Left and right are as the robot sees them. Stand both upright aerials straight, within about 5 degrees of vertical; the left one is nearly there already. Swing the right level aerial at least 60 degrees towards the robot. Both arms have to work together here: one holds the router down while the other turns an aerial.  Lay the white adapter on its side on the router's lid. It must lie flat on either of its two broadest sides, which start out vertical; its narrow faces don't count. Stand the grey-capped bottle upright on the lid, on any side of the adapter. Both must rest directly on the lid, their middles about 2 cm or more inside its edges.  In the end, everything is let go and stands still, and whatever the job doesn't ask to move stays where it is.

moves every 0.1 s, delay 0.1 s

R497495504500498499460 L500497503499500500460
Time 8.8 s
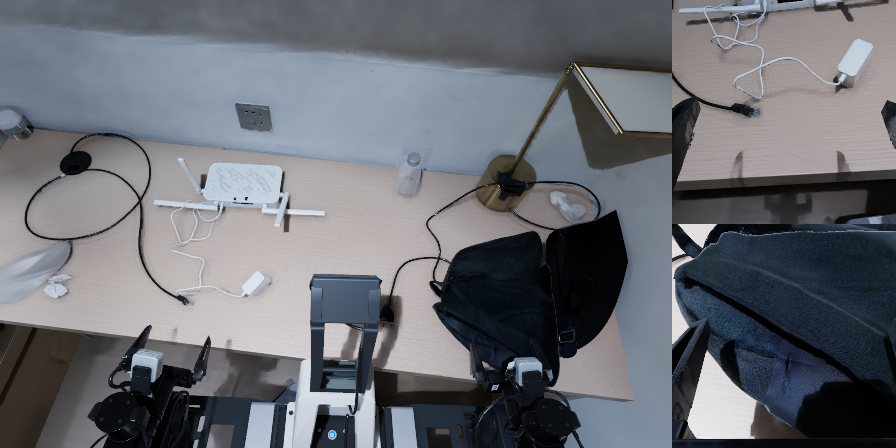C561 R583696298502528596599488502108 L425691300513526596598509484107

R495488508500495499460 L500495505498500500460
R488478519499490497460 L501488514496500499460
R481469528499484495464 L501482522494500498460
R474467540499481494477 L501482534491500498460
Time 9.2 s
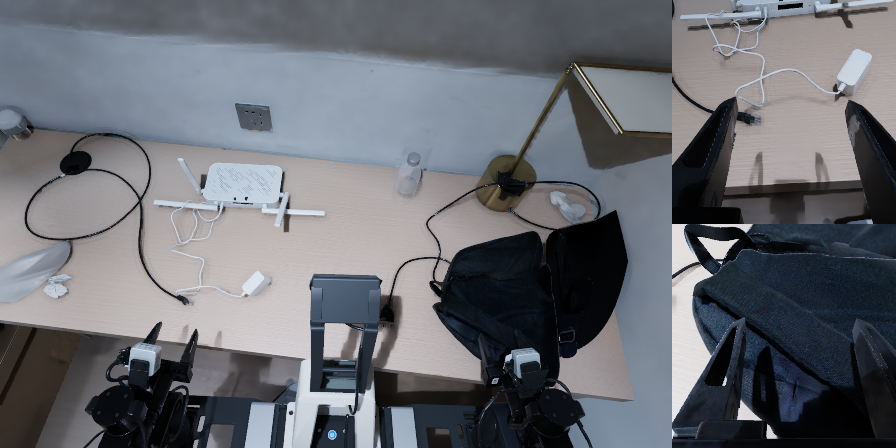C561 R580691302493529596598484512057 L425687303513526596598508484054

R464468548499477494491 L502484543489500498460
R460477553499479494500 L503492551487500499471
R452484553500477494500 L503498555487500499488
R446495549500478494500 L507508557487501499500
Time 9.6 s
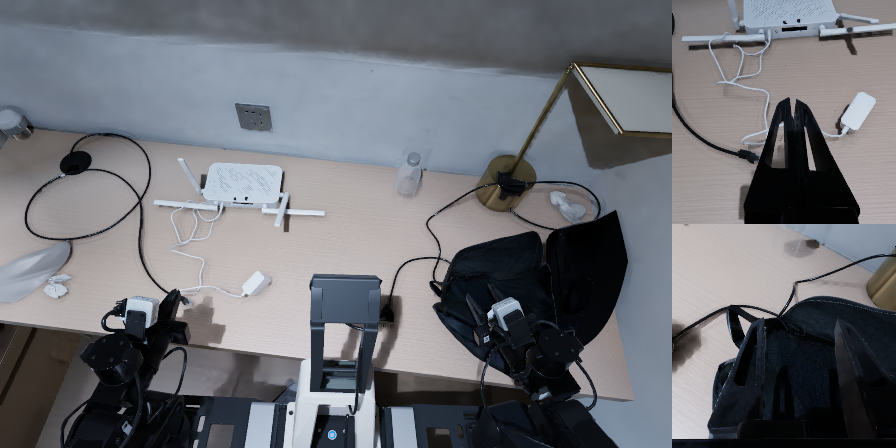C561 R566679320468529590588474540041 L426677319513533594599505484000

R446502547501481494500 L504514558487499499500
R439510540504480494500 L505523557487500500500
R437515535505481493500 L505527556489500500500
R434520529507481492500 L505532554489500500500
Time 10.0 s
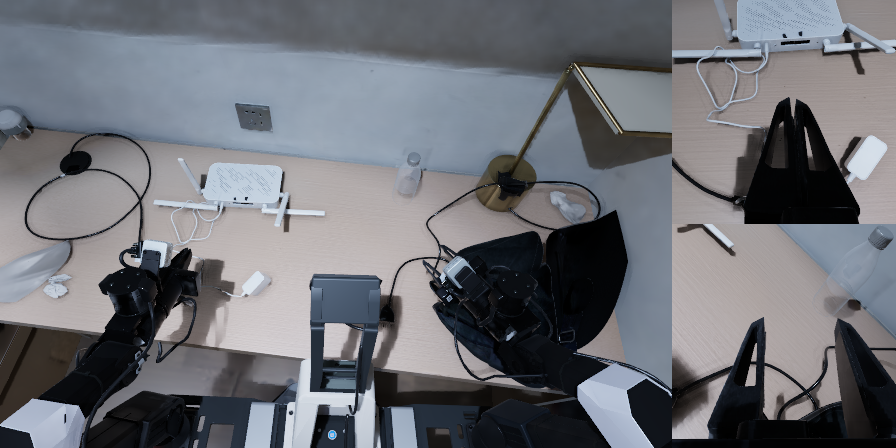C561 R546679338448529581572463559041 L427678340513542590599502485000

R433522526509482491500 L506533553489500500500
R432523524511482491500 L506534552490500501500
R432524522512483490500 L506533552491500501500
R433524522514483490500 L506533552491500501500
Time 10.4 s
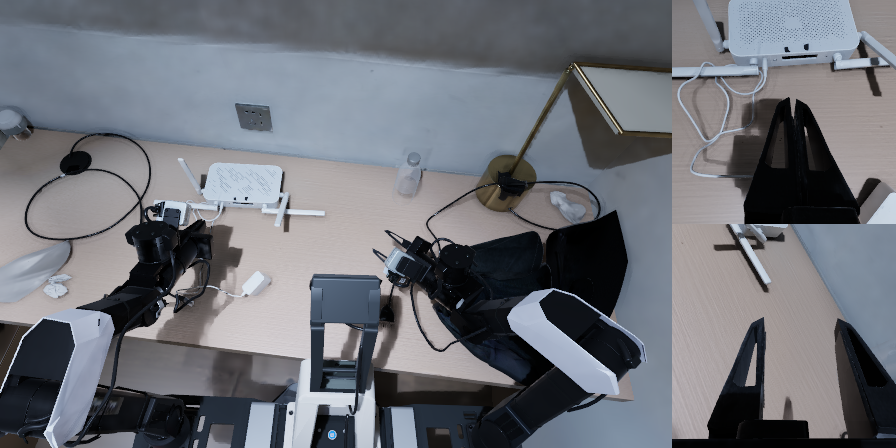C561 R521687348433527570548444568041 L430685359513549586599501485000

R432523521514483490500 L505532552491499501500
R433523522514484489500 L504533551491499501500
R432521522515484490500 L504532551492499501500
R440519519513486491500 L504530544493499501500
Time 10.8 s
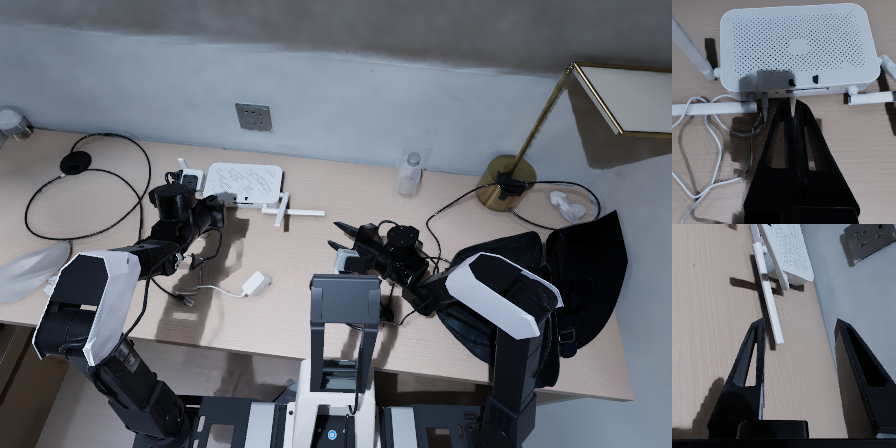C561 R499694356424525560525426563041 L431691377512555583599501485000

R449518516511488492500 L503528537493499500500
R465511511507492495500 L503522524494500500500
R477505508504495498500 L502517516496500501500
R488502504502497500500 L501512507
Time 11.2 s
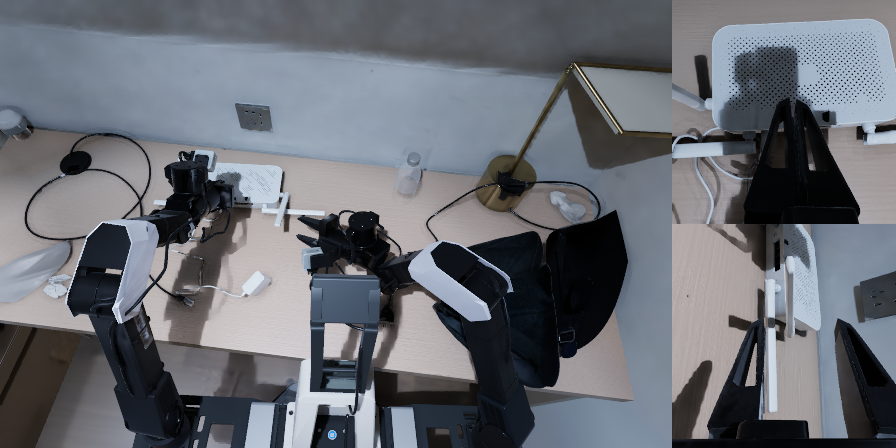C561 R479701363418527550504415553041 L432698392510560579599501487000

R495499502 L501507503
R498500500 L501506500
L501504500
L501505499
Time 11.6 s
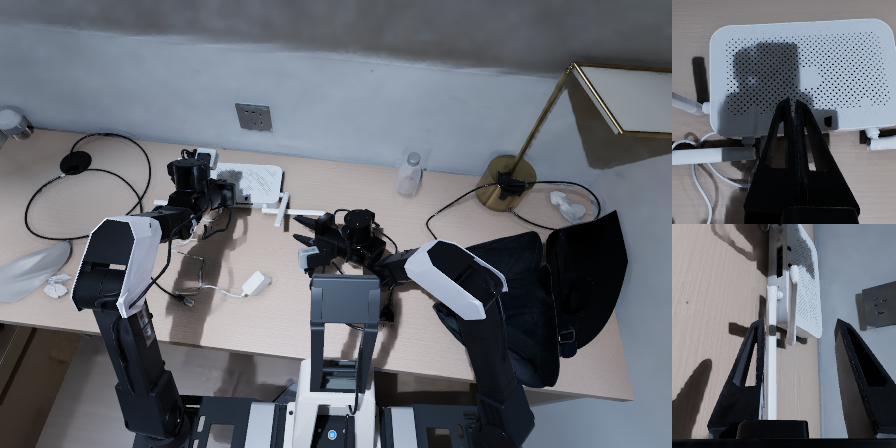C561 R477702364417527549503415552041 L433699393510561579599501486000

L501505499
L501504499
hold
hold
hold
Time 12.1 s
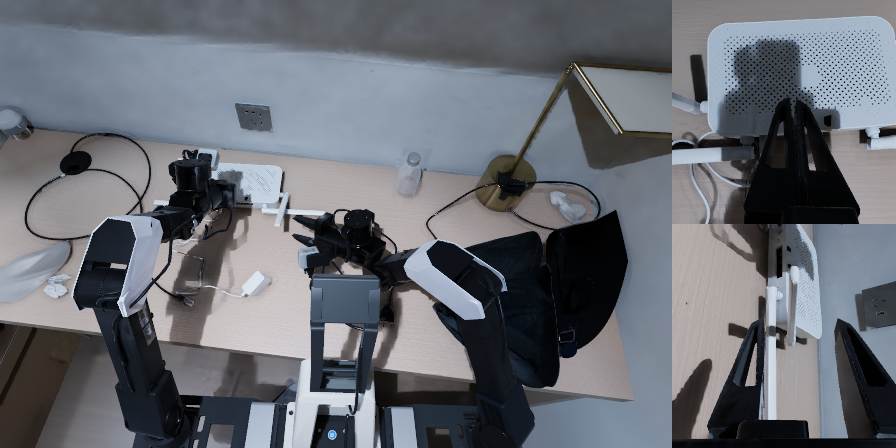C561 R477702364417526549503415552041 L433700393510561578599501486000

hold
R498501501500500500491 L500503503499500500500
R497502502501500500491 L501507506498500500500
R493506505501500499495 L502517512494500500500
R490508508501499499500 L503525517491500501500
R488509510502499499500 L504531521489500501500
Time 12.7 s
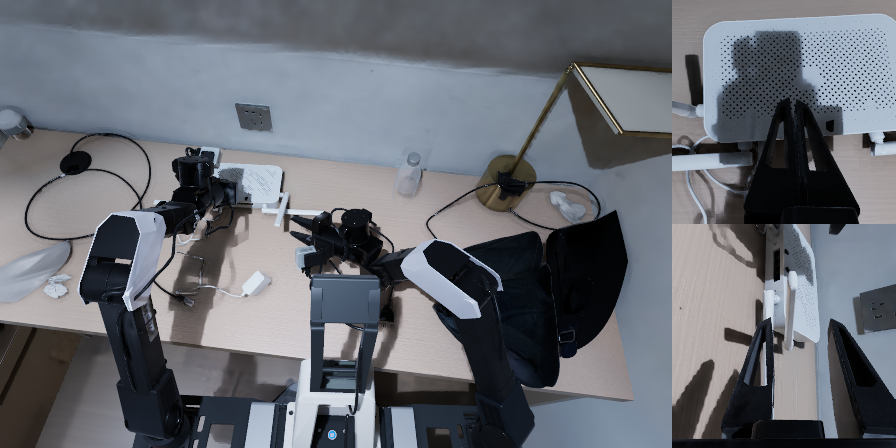C561 R474702365416525549503414551033 L433703396510565576599501486000

R488511511 L504535522488500501500
R488509510 L504534520489500501500
R488507509 L503532516491500501500
R487504507 L502527508494500500500
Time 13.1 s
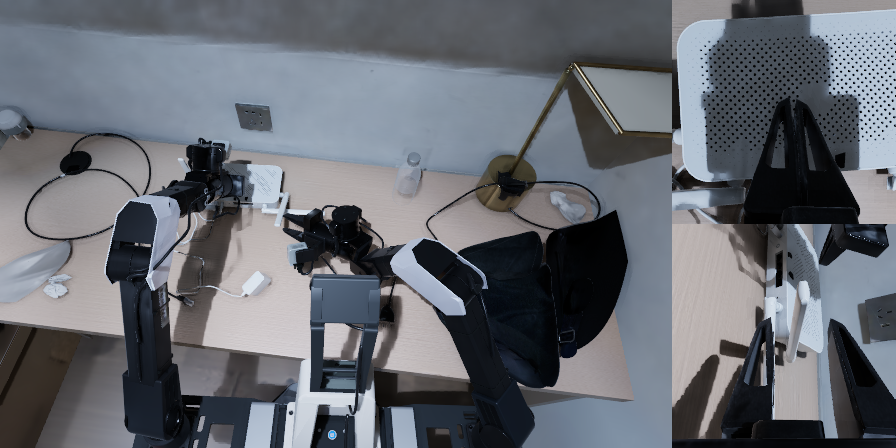C561 R470705369416525548502413549033 L435712404509574567599501486000

R487504507 L501521502
R491504505 L500514499
R494503504 L500510500
R498501503 L500507499
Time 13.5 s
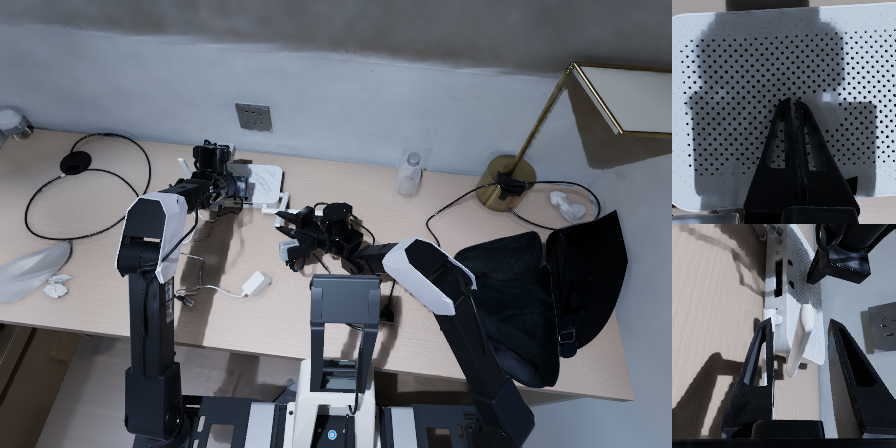C561 R465707371416525548502413549033 L435718406508576565599501486000

L500507498
L500507498
L500507498
L500507498
L500507498
L499506498
L499506498
R500497502497500503484 L499506498
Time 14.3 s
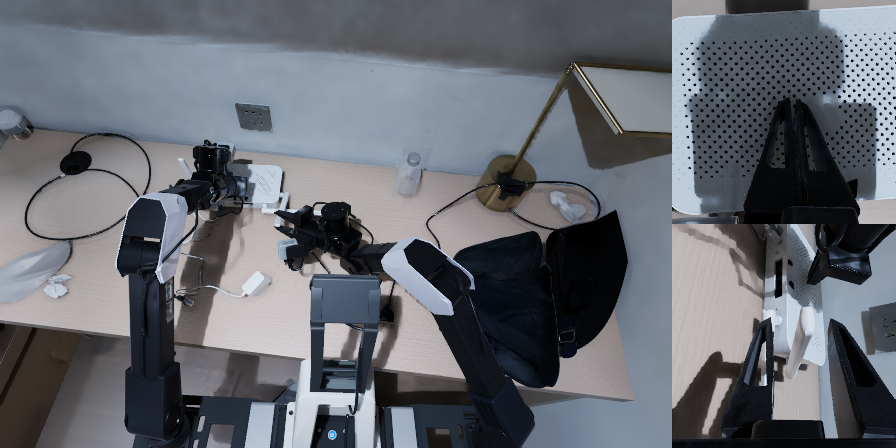C561 R465707371416525548502413549033 L435718407508575566599501487000

R501494504494500505484 L499506498
R501486509488501511491 L499506499
R502480514482503516500 L499506499
R505477523480506518500 L499506498
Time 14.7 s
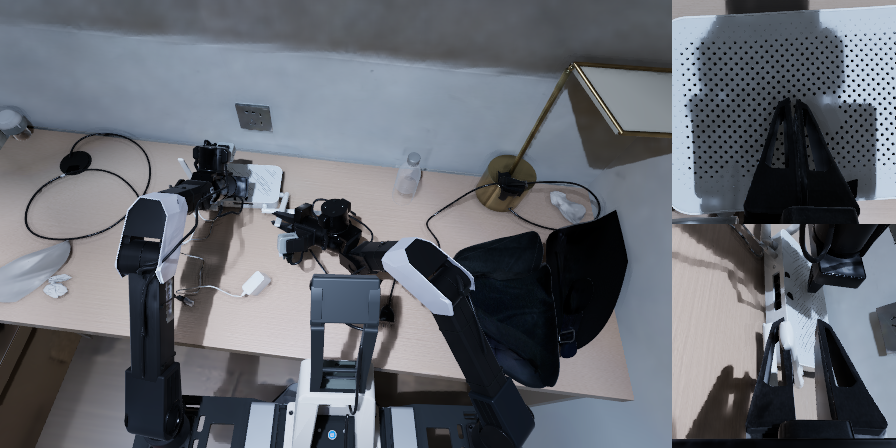C561 R464704372413522545512422562017 L435718407508575566599501487000

R506475528479508519500 L499506499
R507476531479510518500 L500505499
R508480533479512518500 L499505499
R508483535480515516500 L499506499
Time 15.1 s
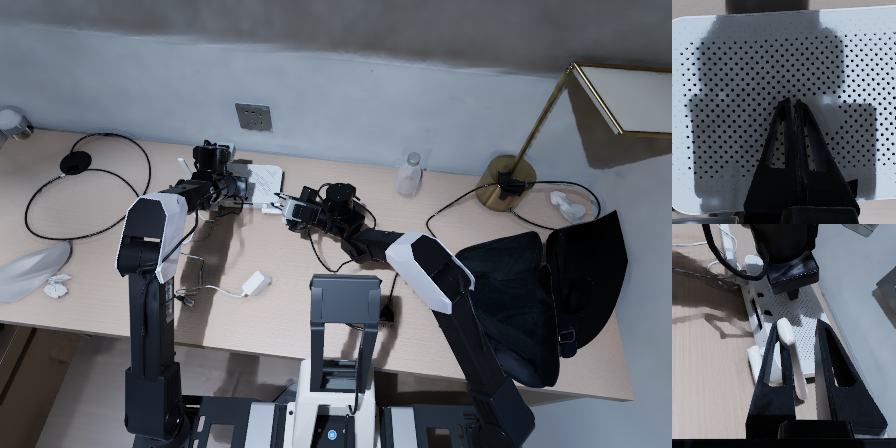C561 R464695381413514548537453580017 L435718407508575566599501487000

R509487537480517515500 L499506499
R509491536480517512500 L499506499
R510495535482517510500 L499506499
R509497527488513506500 L500506498
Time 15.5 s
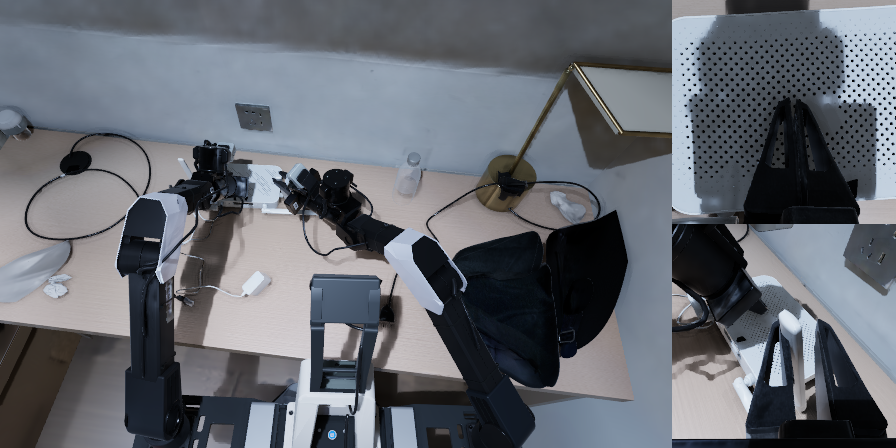C561 R466690393423514562561488579017 L435718407508575566599501487000

R508499520493509503500 L500506498
R507500513496506501500 L499506499
R507500508499503500500 L499506499
R507500506 L499506499
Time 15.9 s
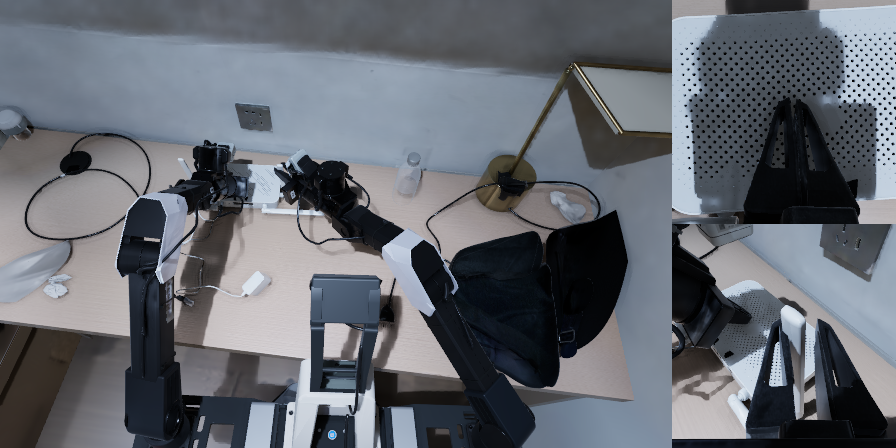C561 R467690398428518567568499573017 L435718407508575566599501487000

R507500506 L500506499
R507500506 L500506498
R507500506 L499506499
R506501505 L499506499
R504501504 L500506499
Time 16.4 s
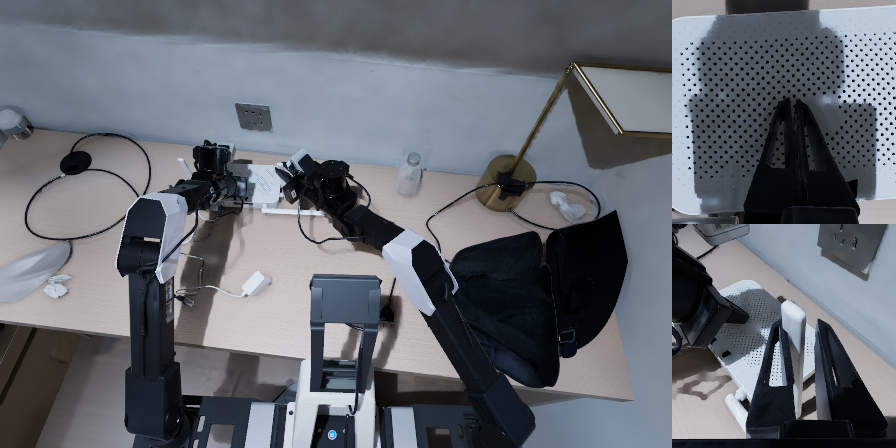C561 R467690399429518568569499573017 L435718407508575566599501487000

L499506498
L499506499
L499506499
R505498496500501501526 L500506498
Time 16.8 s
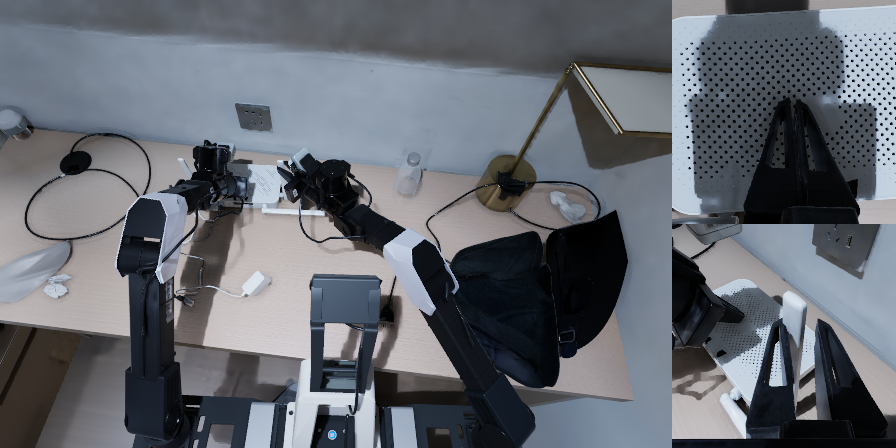C561 R468690399429518568569499572017 L435718407508575566599501487000

R509497492500501501526 L499506498
R513500483499497498515 L499506499
R514500475498494496500 L499506499
R514516475493488491500 L499506499
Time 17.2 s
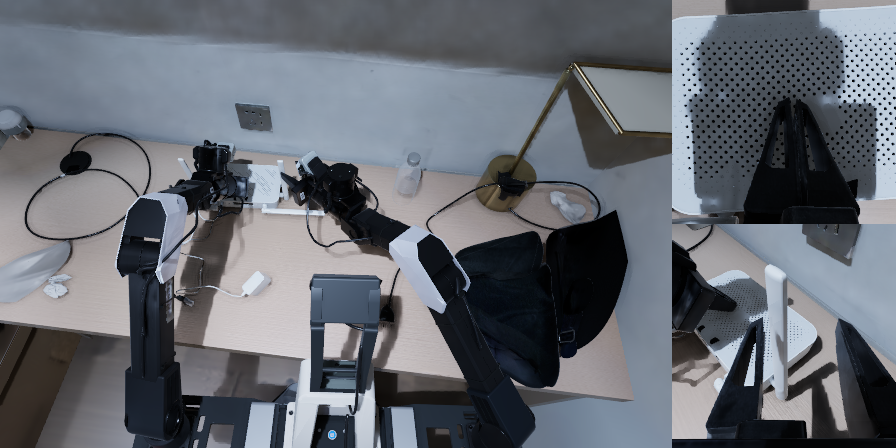C561 R474692397430520569570499571042 L435718407508575566599501487000

R511531478490484486500 L499506499
R511541482488482483500 L499506499
R509545482486481482500 L499506498
R506542486489485486500 L499506499
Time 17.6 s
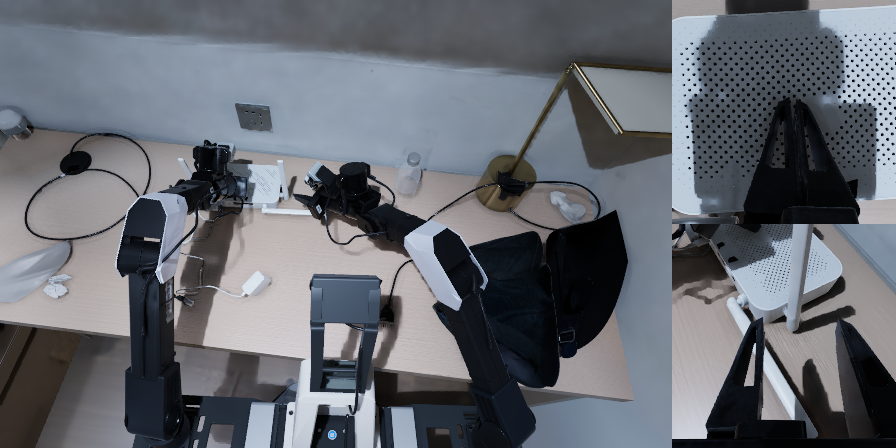C561 R480704389424543549553497585042 L435718407508575566599501487000

R503538490492489490500 L499506499
R498534492496493495500 L500505499
R495531494498497499500 L500506498
R494521494 L499506499
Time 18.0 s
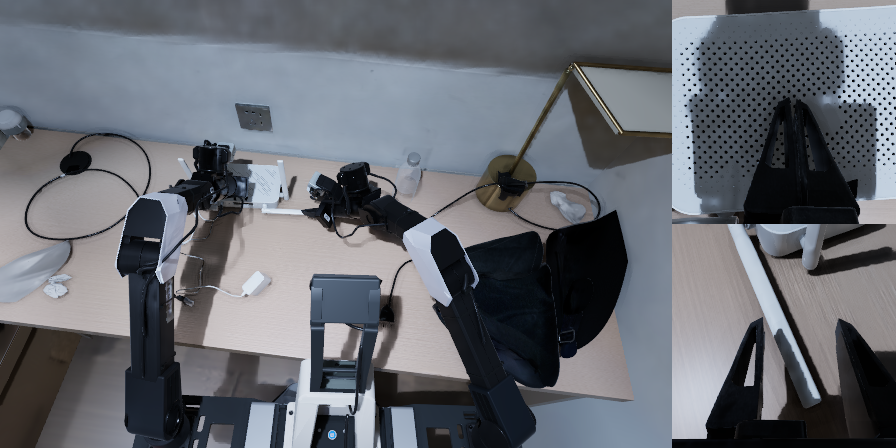C561 R483717387425556536543499590042 L435718407508575566599501487000

R494515493 L499506499
R493507488499499500500 L499506499
R493502484500501501500 L499506499
R489500471499504501500 L500506498
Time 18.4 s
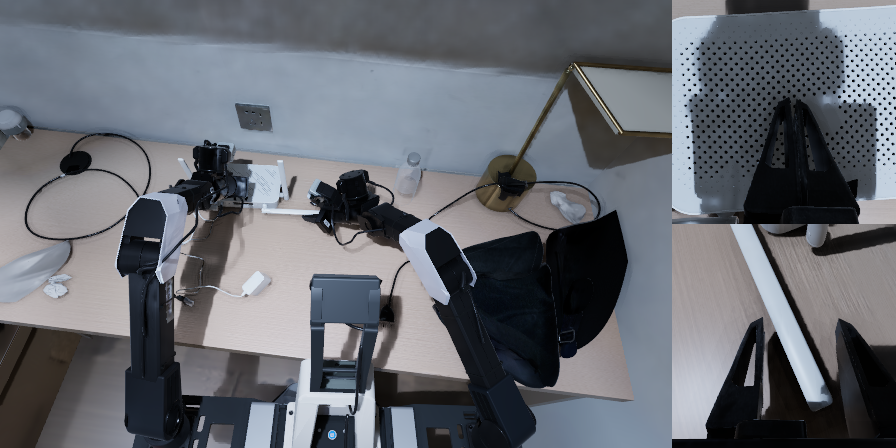C561 R483724387426557537544499590042 L435718407508575566599501487000

R485495462500507501500 L500506498
R476494454500506501500 L499506499
R472496452499506501500 L499506499
R467499456499506501500 L499505499
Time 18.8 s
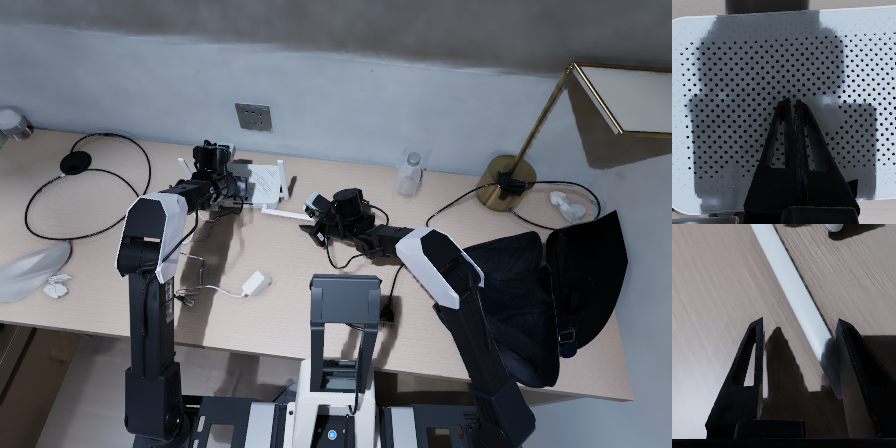C561 R481722378433556549558498581043 L435718407508575566599501487000

R463501457499506500500 L499506499
R459502461499505500500 L499506498
R457504463498504500500 L499506498
R466505475499503500500 L499506499
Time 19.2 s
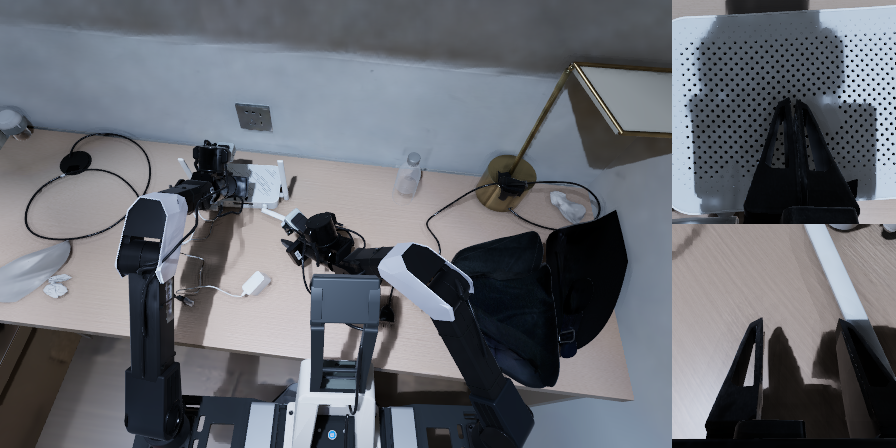C561 R470722367441556558569499572043 L435718407508575566599501487000

R474501483500502501500 L500505499
R483499489 L500506498
R489499491 L499506498
R493500492 L499506499
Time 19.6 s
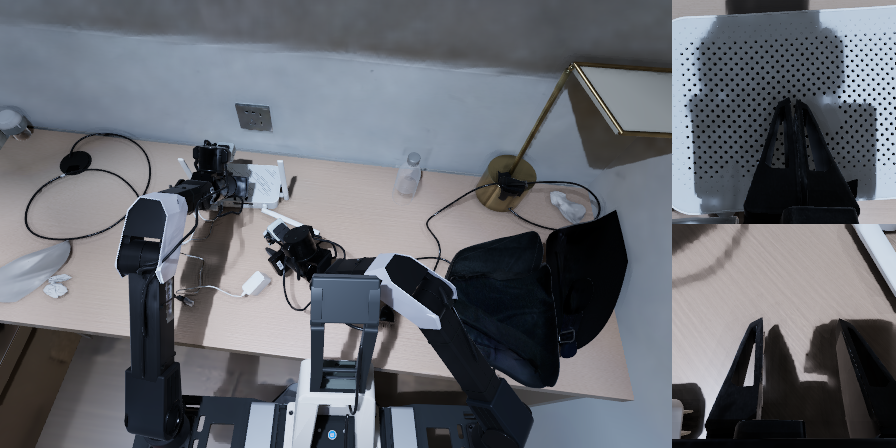C561 R463722363443556560572499569043 L435718407508575566599501487000

R494501492 L499506499
R494501493 L499506499
R494501493 L499506498
R496501495 L500506498
R497500496 L500506499
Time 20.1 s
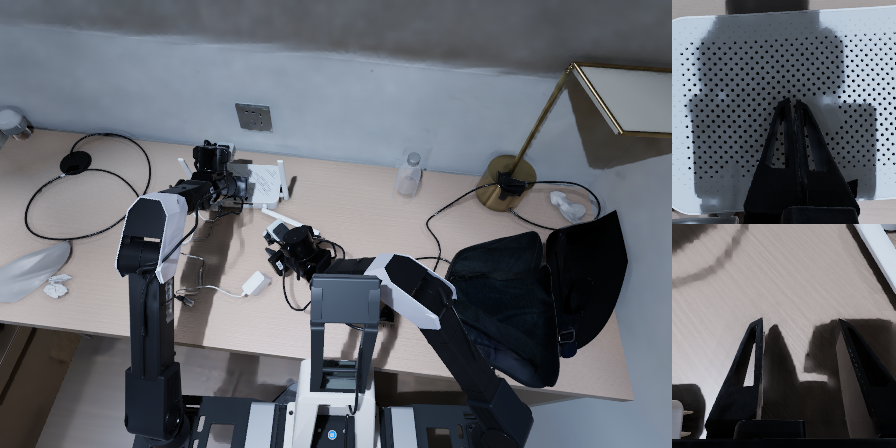C561 R463722363443556560572499569043 L435718407508575566599501487000

R498500497 L499506499
R498500498 L499506498
L499506498
L499506499
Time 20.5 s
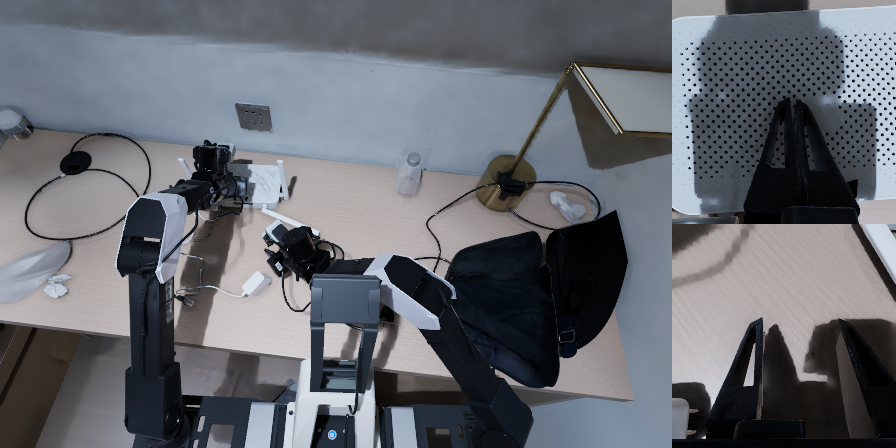C561 R462723362443556560572499569043 L435718407508575566599501487000

L499506499
L499506498
R503492503499497499493 L500506498
R506484506499495499493 L500506499
R517479518498491497500 L499506499
R526475529498487496500 L499506498
R536484541497484495500 L499506498
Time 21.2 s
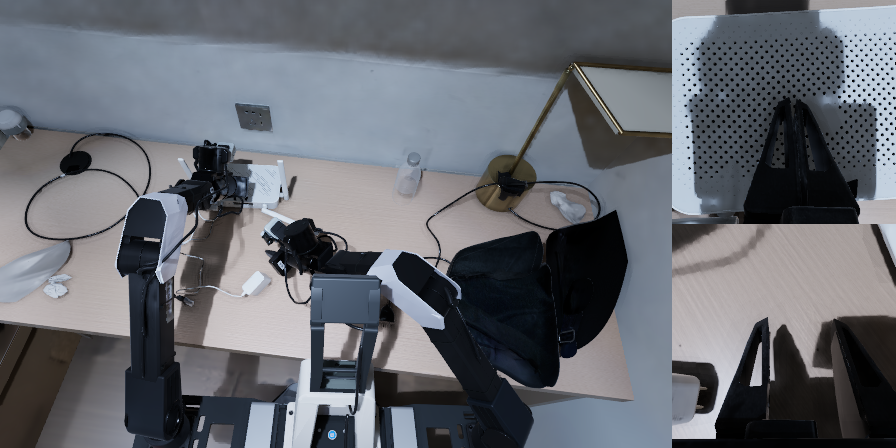C561 R462721360438560550563500578036 L435718407508575566599501487000

R539495543497482494500 L499506499
R529511533498489496500 L499506499
R517526519498497498500 L499506498
R506528505498499498500 L499506498
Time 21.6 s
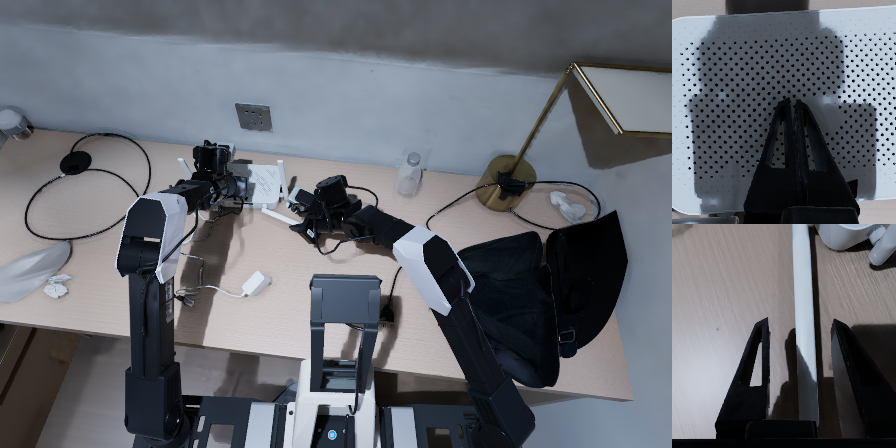C561 R476718376433565535545499589036 L435718407508575566599501487000

R500520499 L500506498
R501507501 L500506499
R502500501 L499506499
R501498502 L499506498
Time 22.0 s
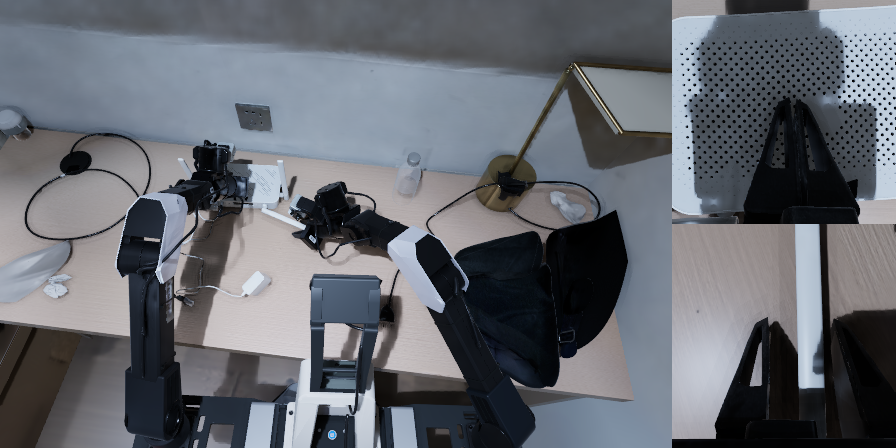C561 R476726375434568532544500590036 L435718407508575566599501487000

R501497502 L499506498
R501497502 L500505499
R502498501 L499505499
R501498501 L499506498
R500497501 L499506498
L499506498
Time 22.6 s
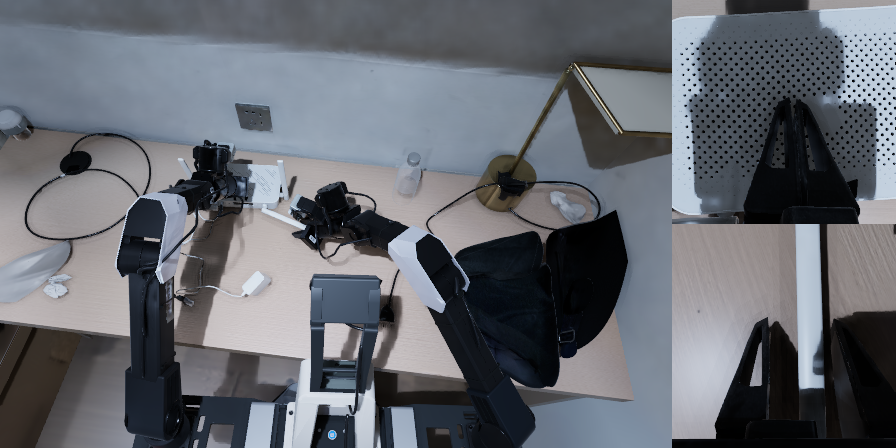C561 R476725375434568532543500590036 L435718407508575566599501487000

L499506499
R499500497500502500500 L499506499
R497500493500504500500 L500506498
R491500485500509500500 L499506498
R483500477500512500500 L499506499
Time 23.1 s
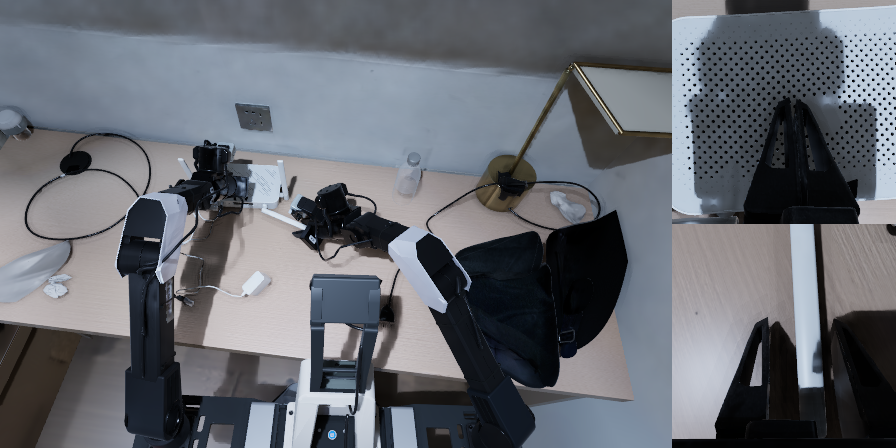C561 R477725375435567536548500587036 L435718407508575566599501487000

R477500472500512500500 L499506498
R473500472499512501500 L499506498
R470500476499512501500 L499506499
R469500479500512500500 L499505499
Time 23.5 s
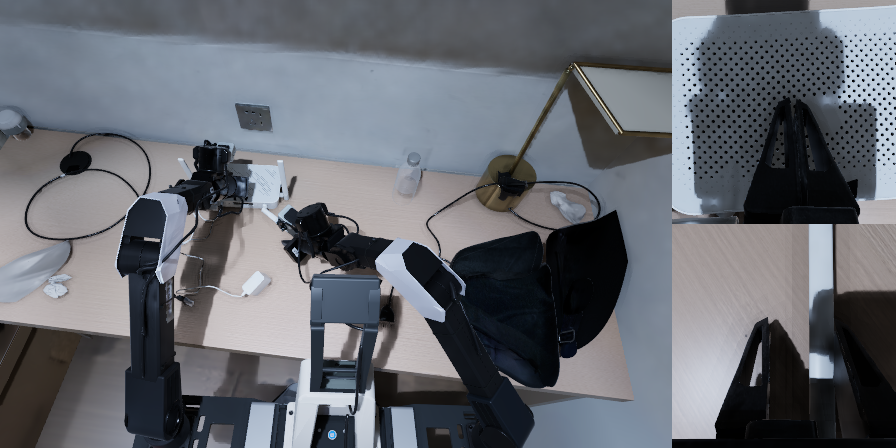C561 R470725368445568549566499575036 L435718407508575566599501487000

R474501484500508500500 L500505498
R479501487500503501500 L500506498
R489501494 L499506498
R494501497 L499506499
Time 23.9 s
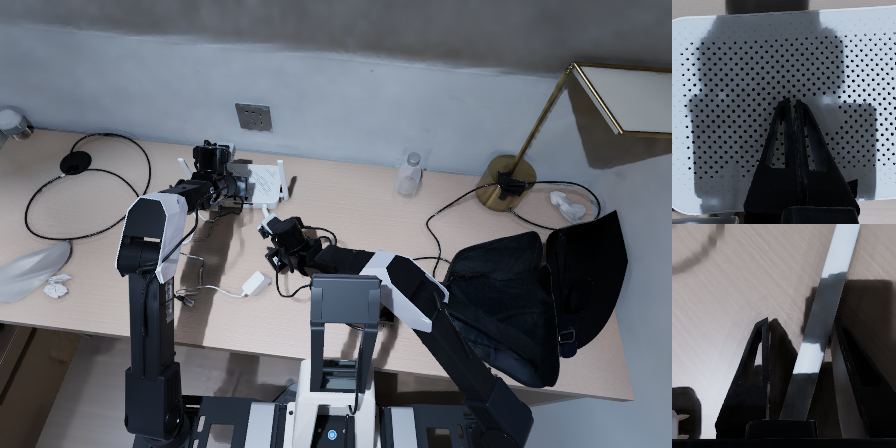C561 R463725364451568555574499567036 L435718407508575566599501487000

R496501498 L499506498
R496501498 L499506498
R497501498 L500506498
R497501497 L500506498
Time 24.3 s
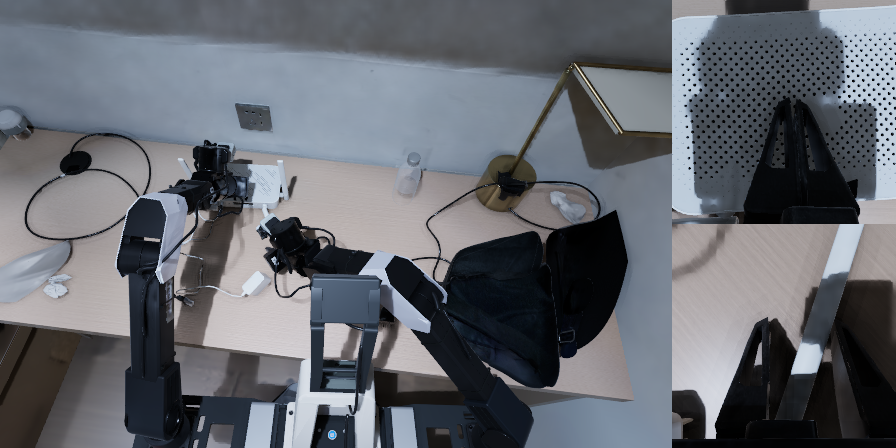C561 R462725364451567555574499567036 L435718407508575566599501487000

R497501497 L499506499
R497501498 L499506498
R498501498 L499506498
L499506498
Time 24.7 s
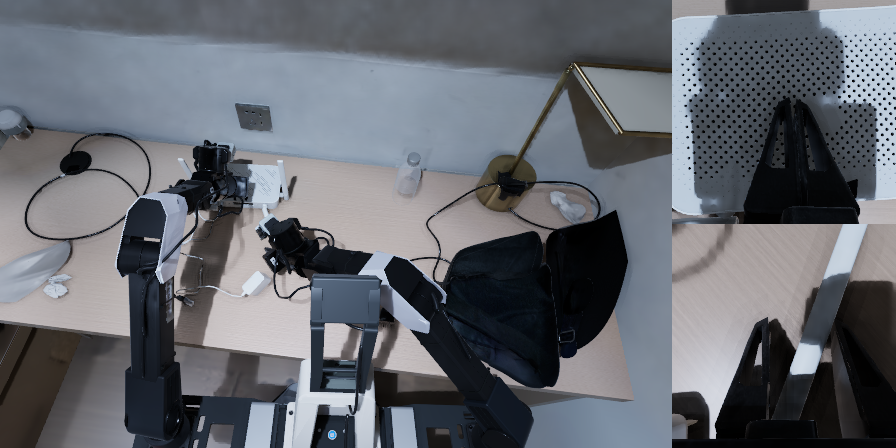C561 R462725363451567555574499567036 L435718407508575566599501487000

L499506498
L499506498
R500493499 L499501497
R500486499 L499495496
R499475509504501504464 L496485490501500500500
R498467520508502507464 L493474484504499500500
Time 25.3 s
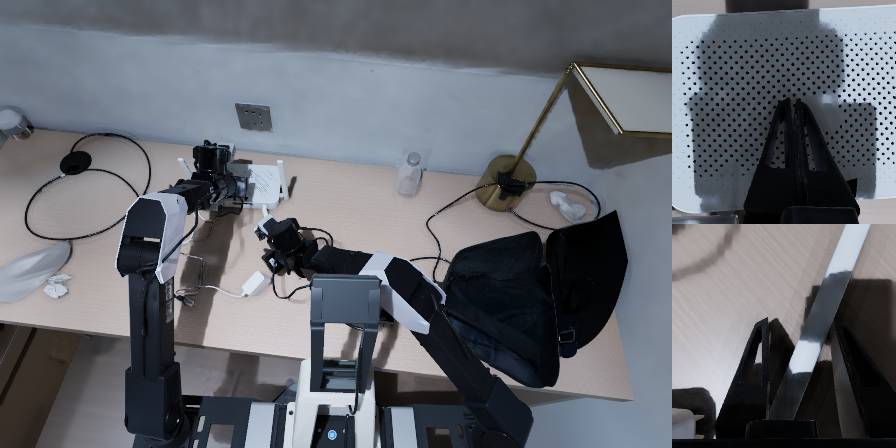C561 R461724363451568555574499567029 L435718406508575565599501487000

R498470541516503515478 L487466473511497500500
R496471560525504522480 L482460465518496499500
R500485562524505521486 L476455463521495500500
R506507561519506516500 L474453465522494500500
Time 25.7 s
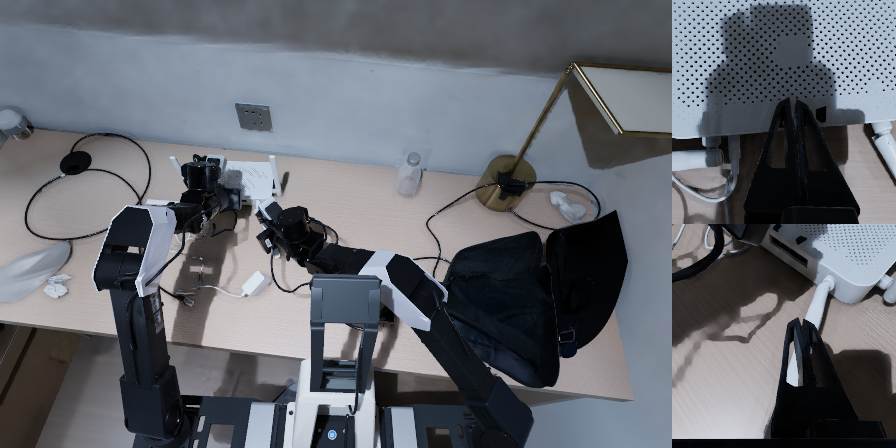C561 R456709377438538569575500566000 L431712395507567574599501489000

R503523548510504507500 L470451473523494499500
R500500500500500500500 L500500500500500500500
R500500500500500500500 L500500500500500500500
R498485504503500503500 L502499499
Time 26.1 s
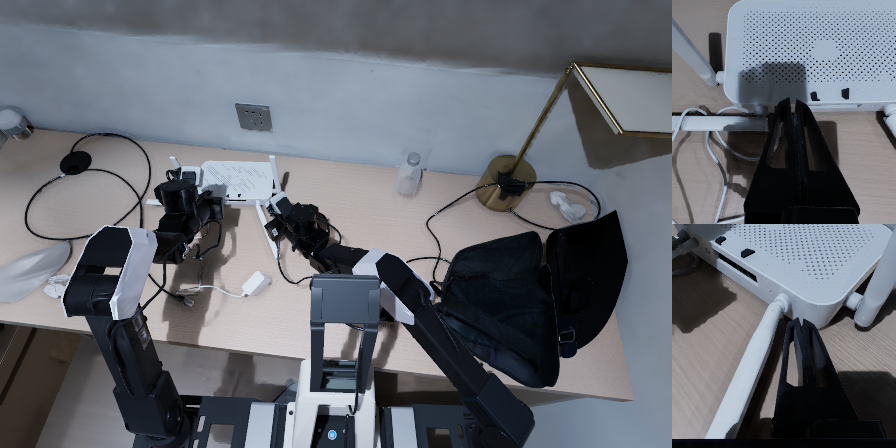C561 R457717387438528573576499565000 L425703389504554584600501495000

R502494510503502502500 L496497494
R507509507 L498491501
R507508506 L499490502
R507503507 L499491501
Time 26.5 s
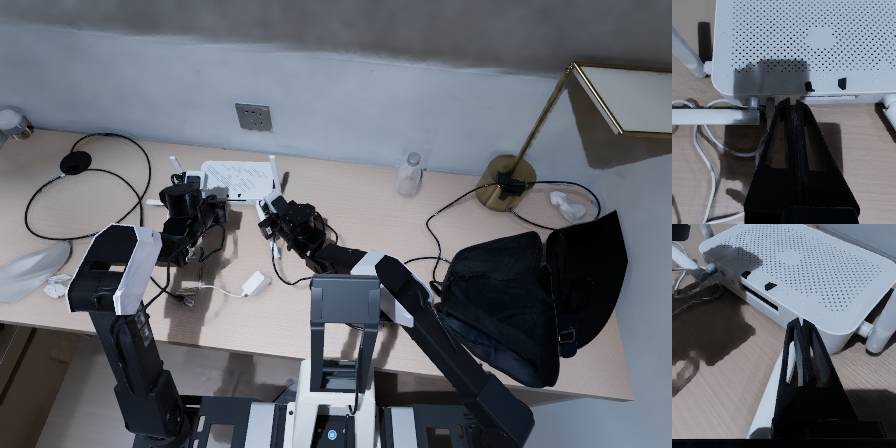C561 R454712386436523573575501566000 L426706387504555583600501494000

R507500507 L498491501
R505500505 L498493501
R503500503 L499496501
hold
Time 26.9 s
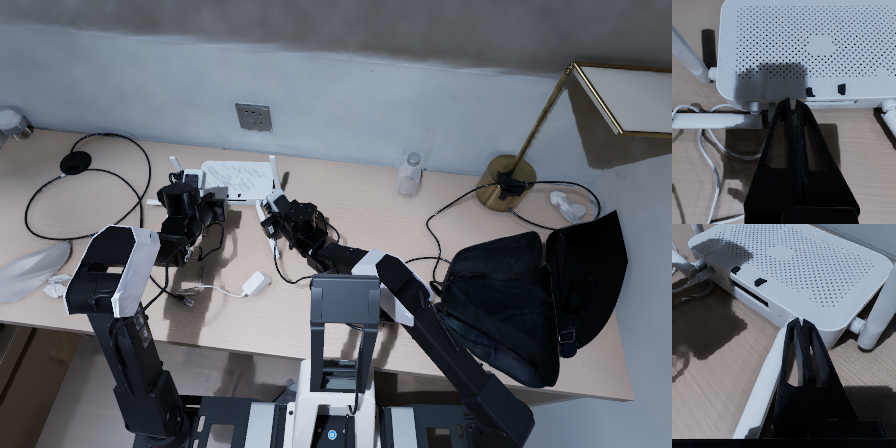C561 R455713388437523574576500565000 L425704387504554584600501495000

hold
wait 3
L493501501502500500500
L486502502503500500500
L466507504506500500500
